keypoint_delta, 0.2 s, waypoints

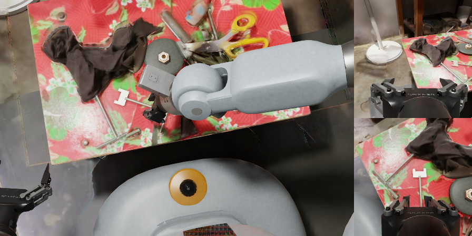R -70 1061 237, -37 93 10, 34 4 94, 32. L -327 981 97, 3 57 82, 100 3 -6, 102. Camera 1113, 0 98 19, 100 0 0

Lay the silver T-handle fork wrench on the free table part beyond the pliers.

R491511517513506507508502500
